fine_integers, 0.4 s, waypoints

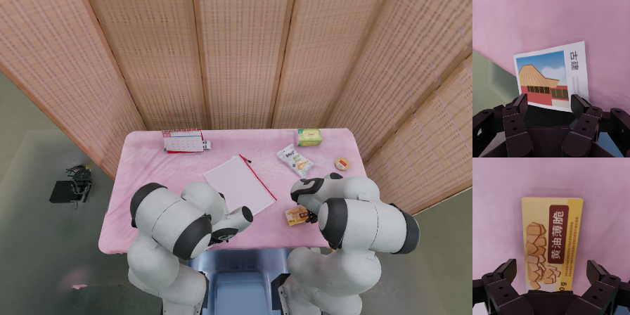R 339 -297 53, -7 19 -98, -95 -32 0, 85. L 181 180 33, -19 59 -78, 24 -75 -62, 57. Camera -92 34 1256, 52 0 -85, 2 -100 1
33938,-29703,5338,-24456,17598,2532,8497,18137,17988,3332,-24472,-3821,1278,5673

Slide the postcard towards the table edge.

33920,-29717,5359,-24444,17618,2534,8460,17834,15276,3089,-24273,-3836,1484,5680
